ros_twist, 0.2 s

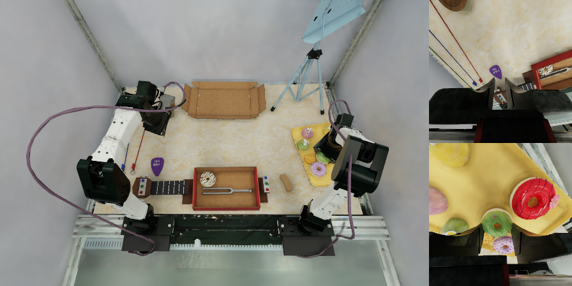R 299 -447 21, 22 -26 -94, -76 -65 0, 60. L 330 256 189, 34 -15 -93, -42 -91 0, 24. Camera -162 0 960, 50 4 -87, 1 -100 -4

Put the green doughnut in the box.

right_twist: {linear: {x: -0.013, y: 0.007, z: 0.176}, angular: {x: 0.02, y: 0.04, z: 0.00}}
right_gripper: {position: 0.058}
left_twist: {linear: {x: 0.000, y: 0.000, z: 0.000}, angular: {x: 0.00, y: 0.00, z: 0.00}}
left_gripper: {position: 0.024}
